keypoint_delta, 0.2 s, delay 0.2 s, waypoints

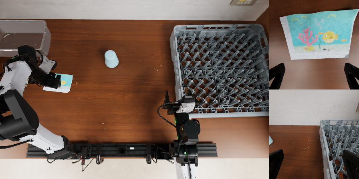R 195 709 214, -5 9 99, 100 2 5, 94. L -414 817 294, -3 100 5, 98 4 -18, 94. Camera 885, 1 95 30, 100 -1 0

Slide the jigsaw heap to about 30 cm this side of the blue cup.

L429493511500500503501499508
